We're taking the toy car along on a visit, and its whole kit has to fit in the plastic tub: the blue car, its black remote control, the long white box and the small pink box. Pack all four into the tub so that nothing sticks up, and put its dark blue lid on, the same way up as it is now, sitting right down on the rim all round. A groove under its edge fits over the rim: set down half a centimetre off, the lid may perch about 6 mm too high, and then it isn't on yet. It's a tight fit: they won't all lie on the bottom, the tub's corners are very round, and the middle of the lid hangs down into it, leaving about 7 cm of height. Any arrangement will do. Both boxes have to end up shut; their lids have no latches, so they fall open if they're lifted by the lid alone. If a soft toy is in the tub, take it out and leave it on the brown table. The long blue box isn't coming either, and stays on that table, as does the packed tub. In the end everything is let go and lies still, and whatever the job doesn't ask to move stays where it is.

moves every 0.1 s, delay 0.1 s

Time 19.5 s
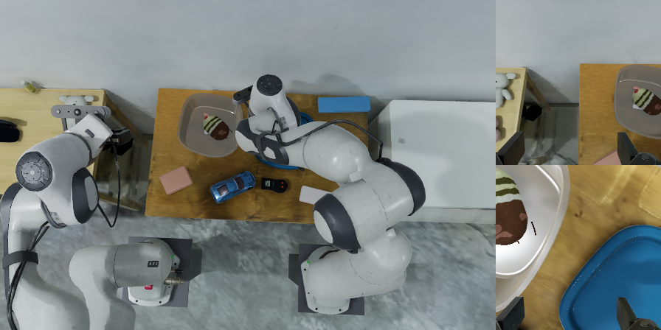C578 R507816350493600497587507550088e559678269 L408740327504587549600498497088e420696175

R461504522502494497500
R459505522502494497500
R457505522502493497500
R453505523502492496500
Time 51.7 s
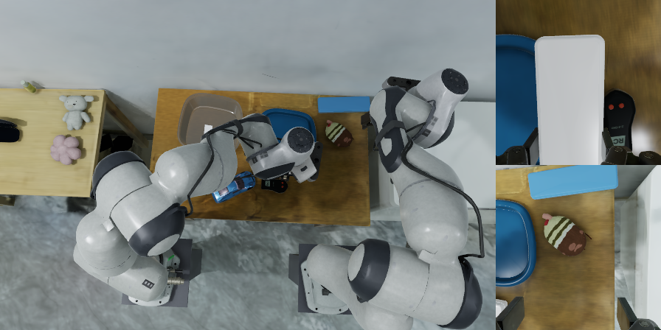C578 R602779340486599501599514494088e573667234 L532815319499600501482501402058e447680271

L456490509499500499490
L454490510
L451490512499499499490
L457491509
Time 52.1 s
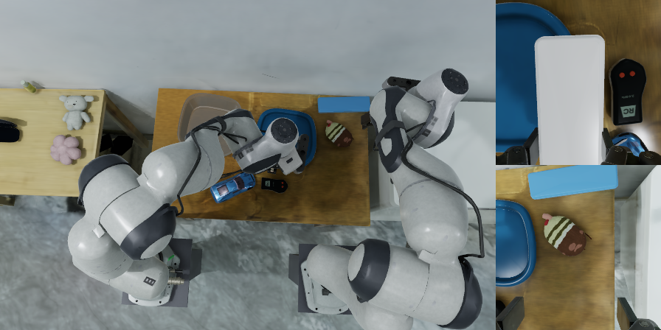C578 R602779340486599501599514494088e573667234 L522814325499600501482501402058e442677269

L456491510
L455491510
L452491512
L458492508499500499490
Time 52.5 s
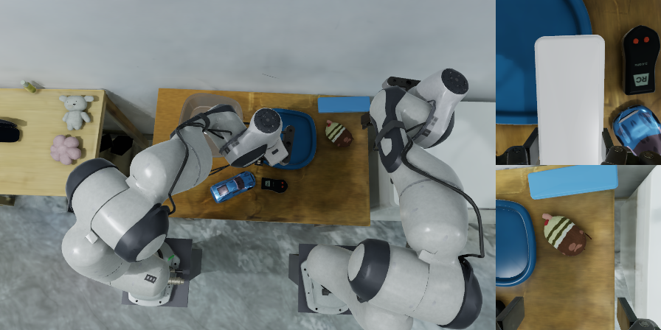C578 R602779340486599501599514494088e573667234 L511813331499600501483501401058e439676267

L457491509
L457491509499499499490
L453491511
L460492508
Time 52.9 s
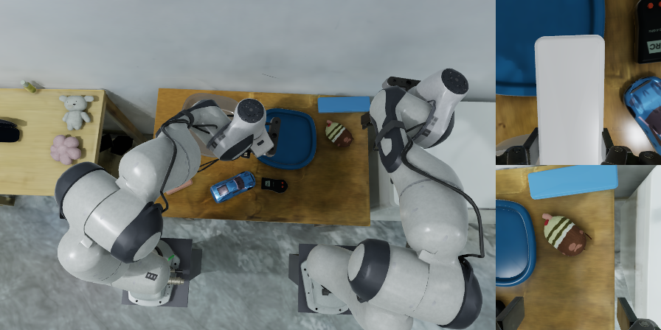C578 R602779340486599501599514494088e573667234 L500812337498600501484501401058e436674266

L459492508
L458492508
L454491511499500498490
L461492507
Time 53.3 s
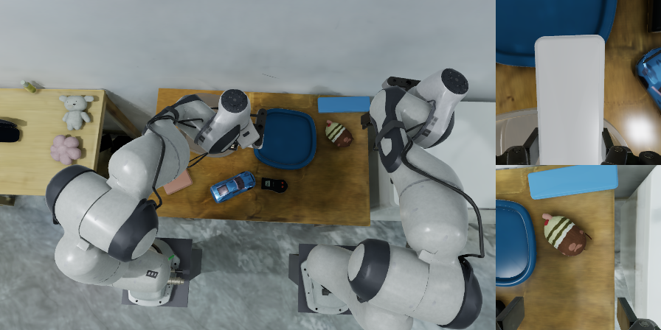C578 R602779340486599501599514494088e573667234 L490811343498600501485501401058e433674266

L463492506
L467492503499499498490
L470493502
L472493501
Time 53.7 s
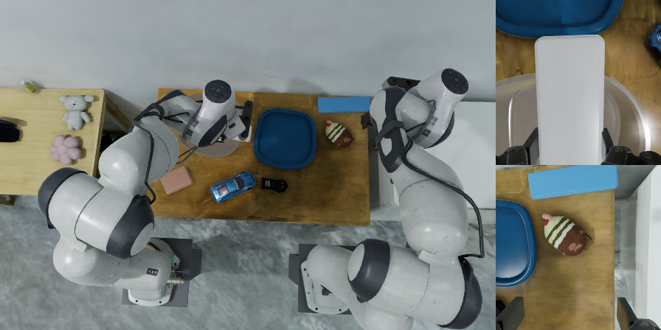C578 R602779340486599501599514494088e573667234 L480810349498600501486501401058e431673266

L475493499
L481493496
L484493495
L486493494
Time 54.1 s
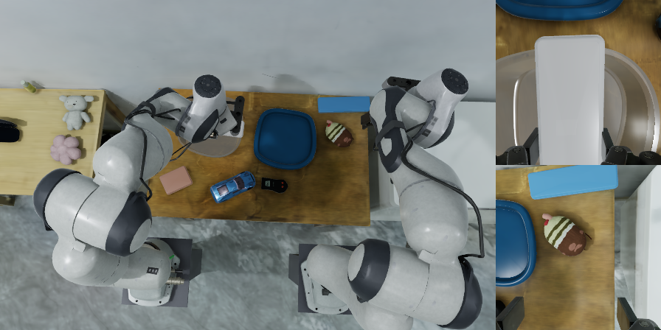C578 R602779340486599501599514494088e573667234 L474810352498600501487501401058e429673266

L486493494
L486493494
L486493494
L487493494
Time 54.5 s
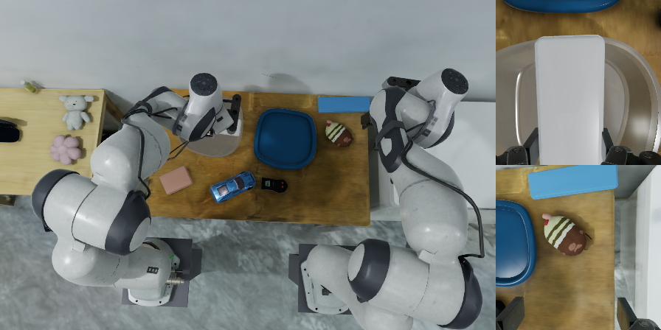C578 R602779340486599501599514494088e573667234 L471810353498600501487501401058e429673266

L490493493
L492493492
L494493491
L495494490
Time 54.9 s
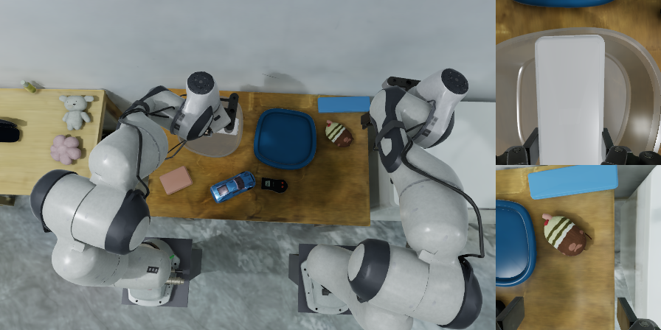C578 R602779340486599501599514494088e573667234 L470810354498600501487501401058e428673266

L495494490
L495494490
L495494490
L495495491
L497497493
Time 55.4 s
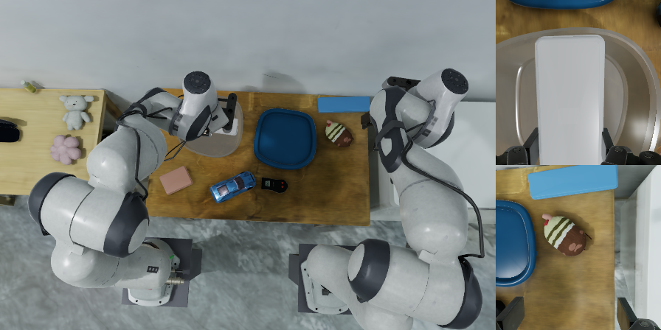C578 R602779340486599501599514494088e573667234 L469809353500600500486500401058e428673264

L500499496
L502501498
L503502500
L502502501
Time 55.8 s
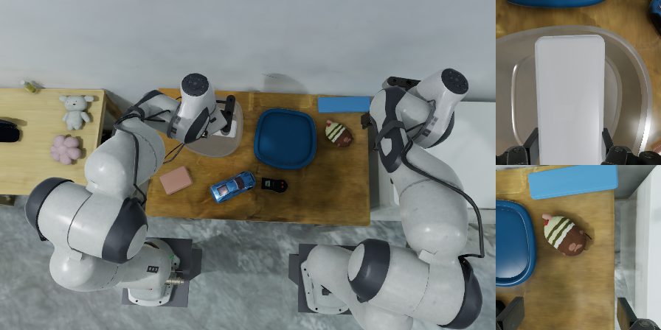C578 R602779340486599501599514494088e573667234 L468808351500600500486500401058e428672262

L501502502
L501502502
L501502502
L501502502
L502502502
L502502502
L502502502
L502501502
L502501503
L502500503
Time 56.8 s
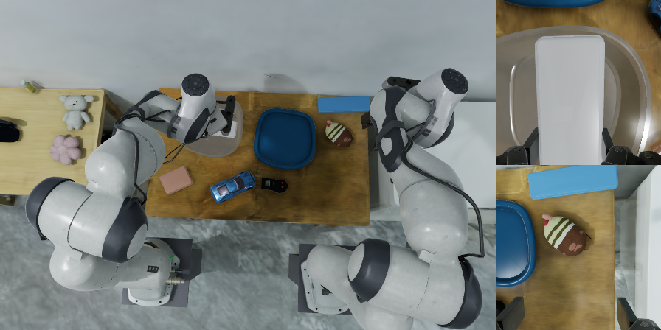C578 R602779340486599501599514494088e573667234 L468808351500600500486500401058e428672263

L501500503
hold
hold
hold
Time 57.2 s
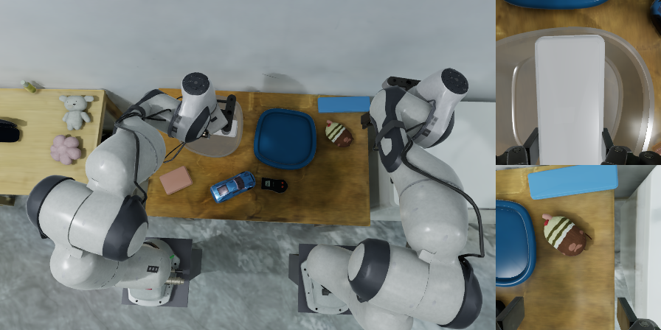C578 R602779340486599501599514494088e573667234 L469808352500600500486500401058e428672264

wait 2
L497509499
L496519499
L495532500
L495543501501499500490
L494549501
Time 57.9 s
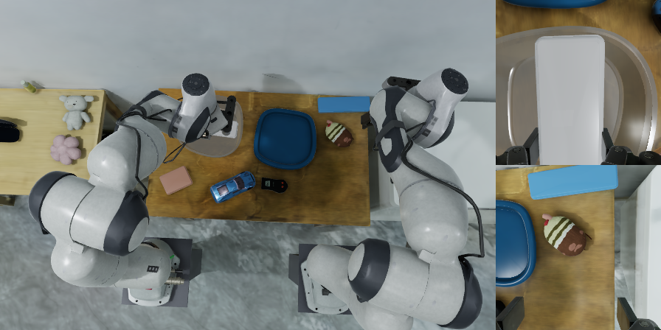C578 R602779340486599501599514494088e573667234 L469813352501600499486499401058e428673267

L494549500
L495537500
L496530500
L497523501502501502490
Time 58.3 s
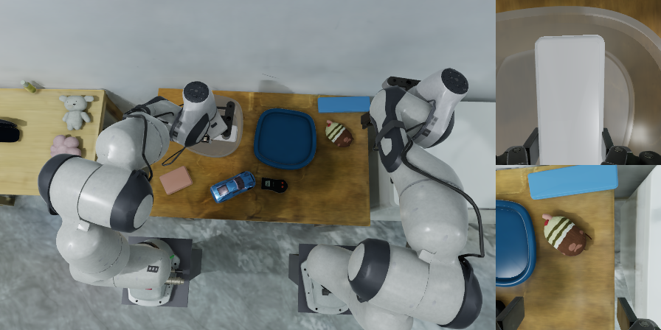C578 R602779340486599501599514494088e573667234 L468826351502600498488498401058e428678276

L497515502502501502490
L498514502502501502490
L499513503503501502490
L500513503503501502490
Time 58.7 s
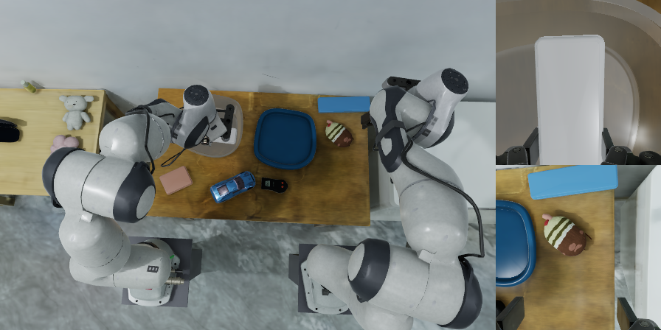C578 R602779340486599501599514494088e573667234 L467831351502600497488498401058e429680280

L500512503503501502490
L500512502502501502490
L500510503502502502490
L499509503502502502490
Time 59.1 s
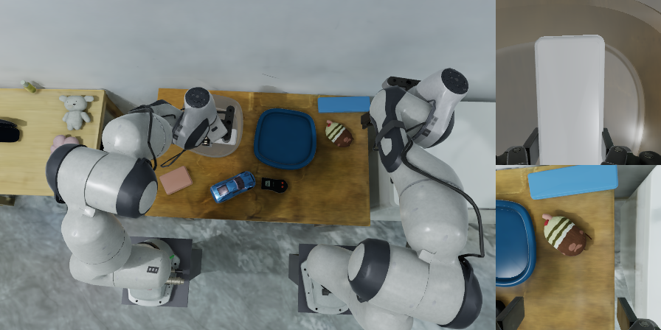C578 R602779340486599501599514494088e573667234 L468834351501600498488498401058e429682282

L499508503503502502490
L499506503503501502490
L499505502503501501490
L500503502502501501490
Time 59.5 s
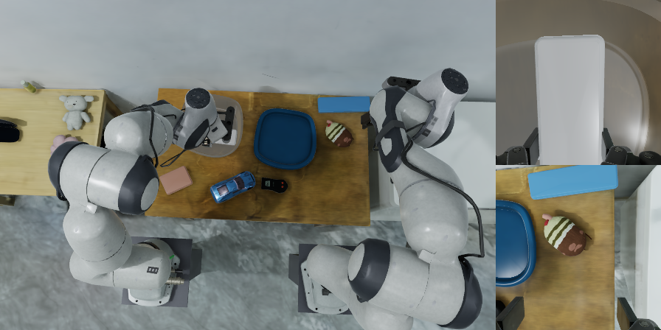C578 R602779340486599501599514494088e573667234 L467836351501600498488498401058e429683284

L499502502502501502490
L499502502502501502490
L499502501502501502490
L500502501502501501514
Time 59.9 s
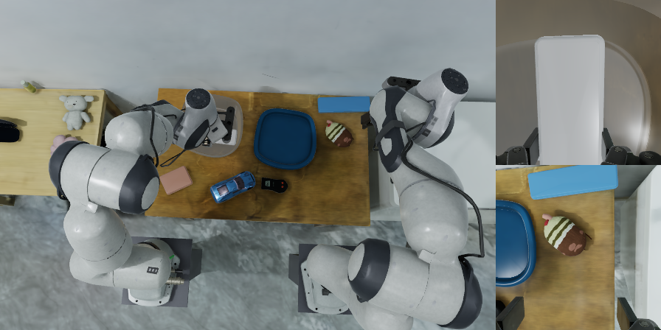C578 R602779340486599501599514494088e573667234 L467837351501600498488498401058e430683284

L500501500502501501507
L500501499501501500507
hold
L498500498
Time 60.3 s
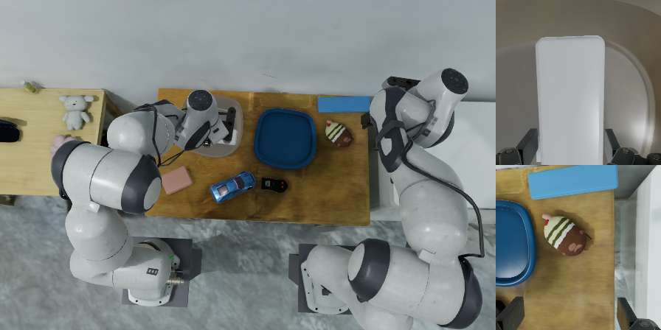C578 R602779340486599501599514494088e573667234 L468837352500600500487500401066e431683284

L498500498
L498500498
L499500498
L499500498
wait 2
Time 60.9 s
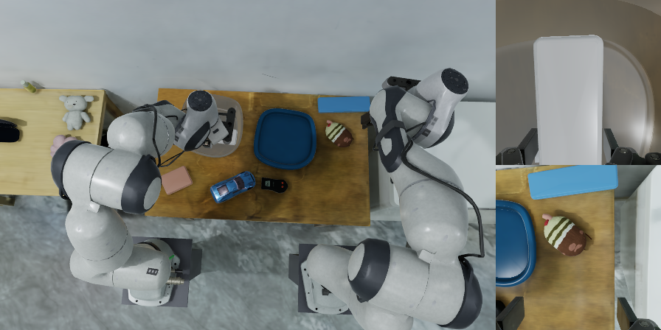C578 R602779340486599501599514494088e573667234 L468837352500600500487500401065e431683284

hold
hold
hold
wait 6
L501489500
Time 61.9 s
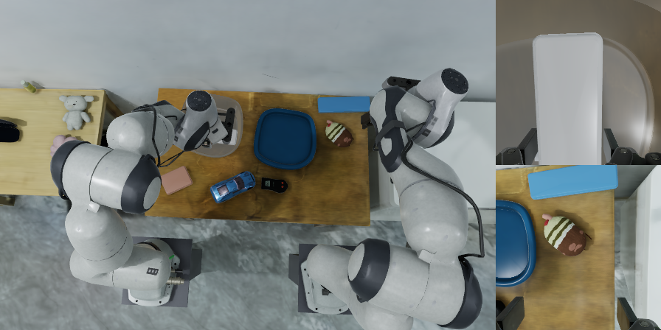C578 R602779340486599501599514494088e573667234 L467838352500600500487500401065e430683284

L500479500
L500461499
L498445498
L499434494
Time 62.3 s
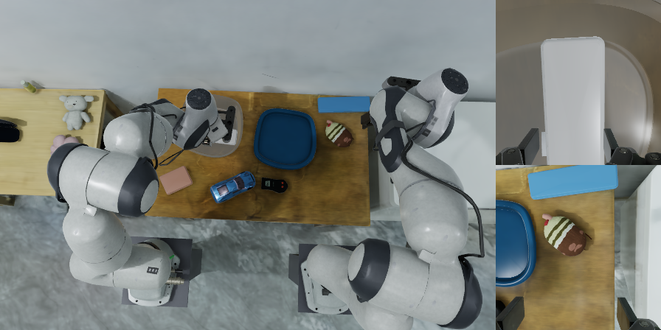C578 R602779340486599501599514494088e573667234 L468833353500600501486501401065e429681281

L500428491
L506444476499494502523
L513462463498490503523
L516480458498488502522
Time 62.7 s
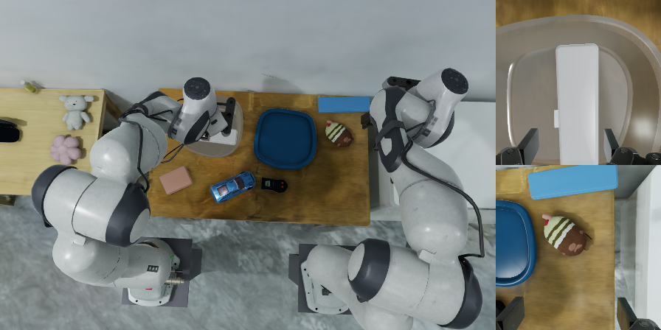C578 R602779340486599501599514494088e573667234 L468815352499600501487501401072e428674268

L521493454498486502510
L523499452498485502500
L525501451498484503500
L521500461498487502500
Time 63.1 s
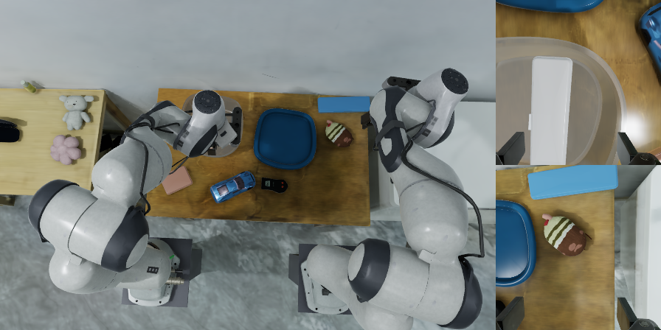C578 R602779340486599501599514494088e573667234 L473813340495600500498500400087e429671259

L520498461498487503500
L520497460499486503500
L522497456499484503500
L519497463499487503500
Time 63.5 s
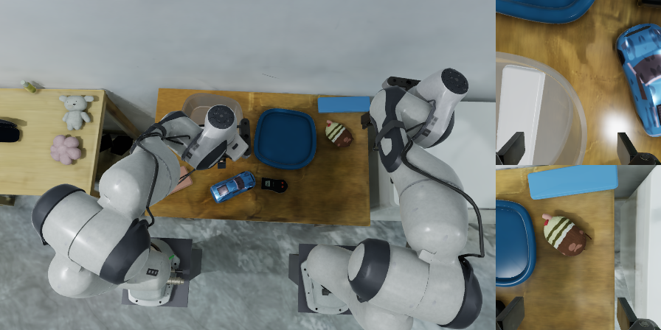C578 R602779340486599501599514494088e573667234 L478814329492600498509499400087e431670256

L519497461499487503500
L520498460499487503500
L522500457499486503500
L520499462499488502500
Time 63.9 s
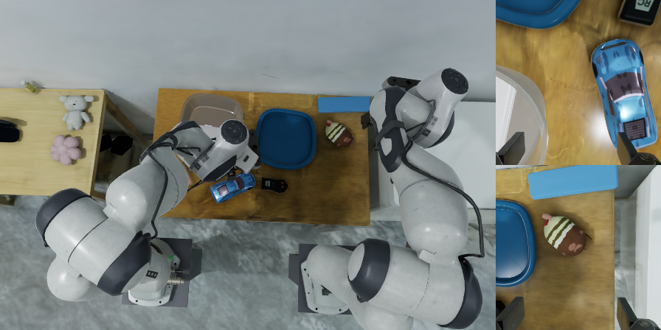C578 R602779340486599501599514494088e573667234 L484815319489599497519500402087e432670253

L517502467499488502500
L514504473499487502500
L512505476499487502500
L512506479499489502500
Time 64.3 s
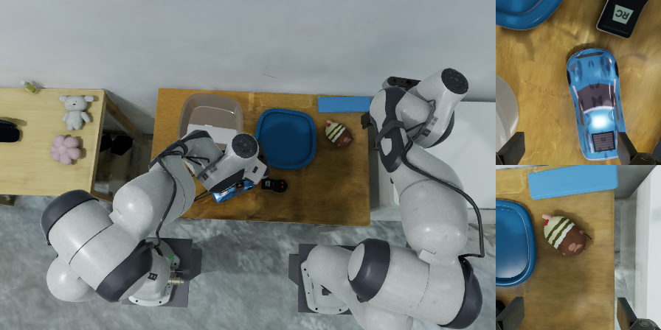C578 R602779340486599501599514494088e573667234 L488817310487599496528500404087e434670251

L512506481498490502500
L512506484498492501500
L511508487498492501500
L510510490498493501500
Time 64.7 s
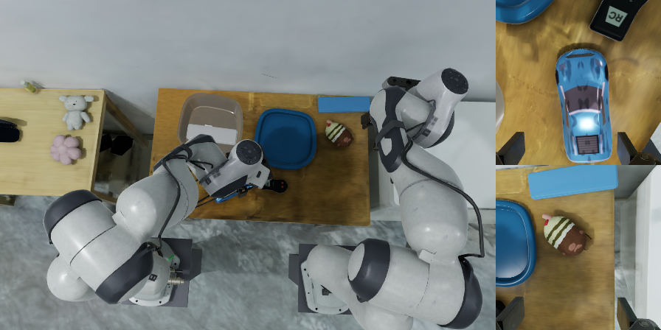C578 R602779340486599501599514494088e573667234 L489818306485599496535501406087e434670251

L509511492498492502500
L509512493498493502500
L510510496499494501500
L511507498499496501500
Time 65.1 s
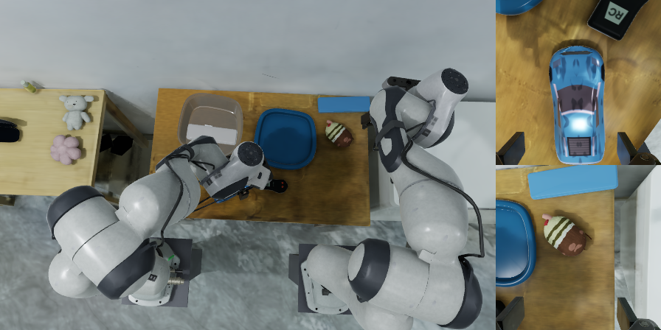C578 R602779340486599501599514494088e573667234 L489821304484599494540500408087e435670253

L511504500
L512502501
L512501501
L512501501
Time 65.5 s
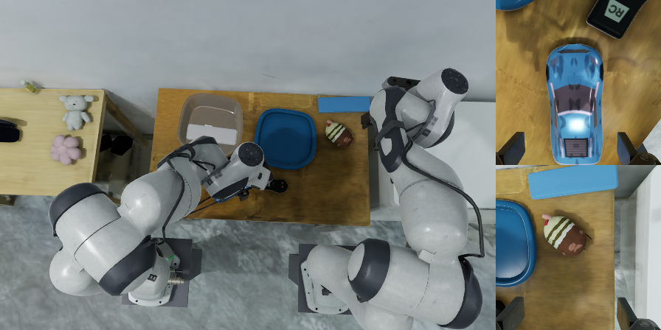C578 R602779340486599501599514494088e573667234 L489822303484598493542500409087e436671254

L510501501
L506502501
L501501501
L498501501
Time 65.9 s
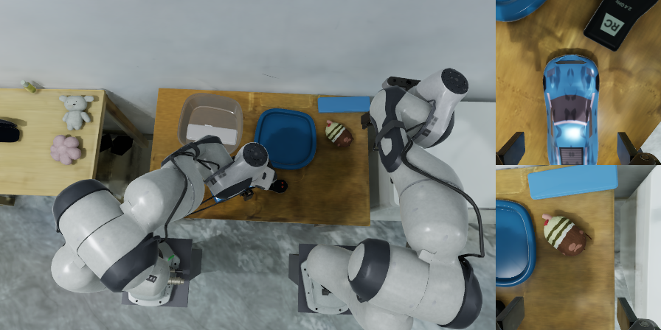C578 R602779340486599501599514494088e573667234 L492822303485599493543500410087e436671256

L497499500
L498498500
L499498499
L499498500
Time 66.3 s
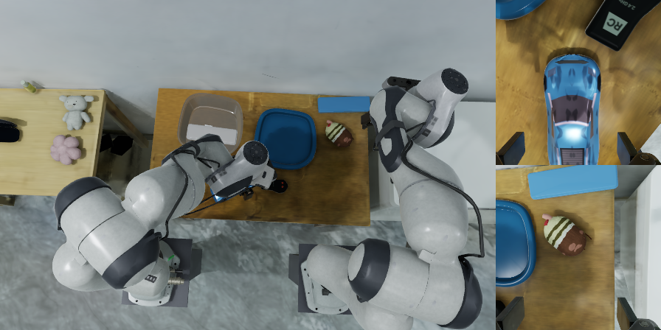C578 R602779340486599501599514494088e573667234 L492823304484598492543500410087e437672257

L499498500
L499498500
L499498500
L499498500
L499498500
L499498500
L499498500
L499498500
L499499500
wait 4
L497508498
L495515498
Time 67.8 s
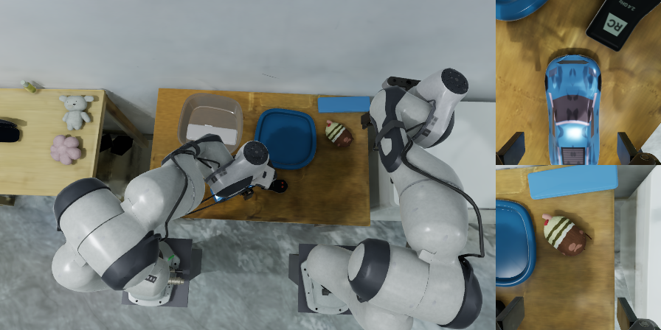C578 R602779340486599501599514494088e573667234 L492822304484598492543500410087e437672257

L495520498
L496524499
L499526499
L501528499499498498500
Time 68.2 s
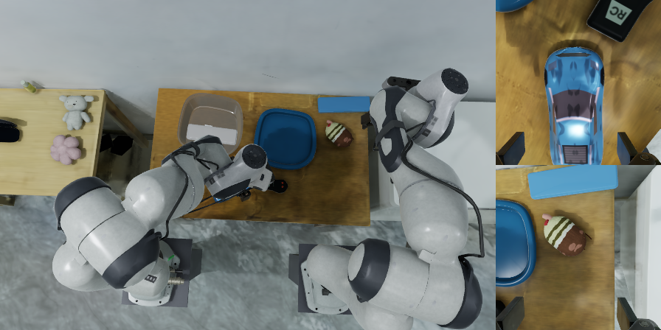C578 R602779340486599501599514494088e573667234 L489825303482598494541502409087e437672258

L502527499498498498500
L503526498498498498500
L504522498498498498500
L504520498
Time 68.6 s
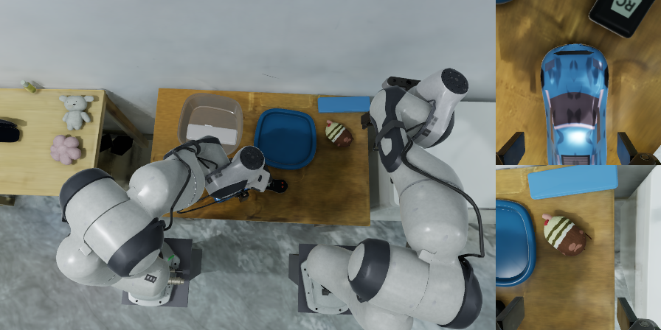C578 R602779340486599501599514494088e573667234 L488830303482598493541501409087e438673262

L504518499
L505516500
L505515500
L505514499
